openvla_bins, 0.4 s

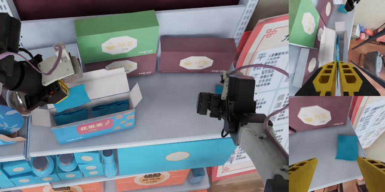R 225 18 908, 1 -20 98, 99 11 1, 94. L -184 -13 704, 48 19 86, 34 86 -38, 4. Camera 856, 4 -51 -86

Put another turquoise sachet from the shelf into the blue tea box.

140 127 138 119 135 139 255 126 136 130 128 125 139 0
